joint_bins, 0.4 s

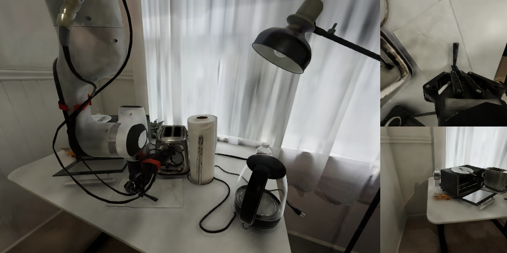R joints -15 20 13 -148 -23 167 -65, 428 17 21, 0 0 -100, -100 9 0, 7. Camera 53 -305 470, 89 30 -34, 33 -94 2

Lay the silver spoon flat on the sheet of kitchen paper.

128 128 128 128 128 128 128 72
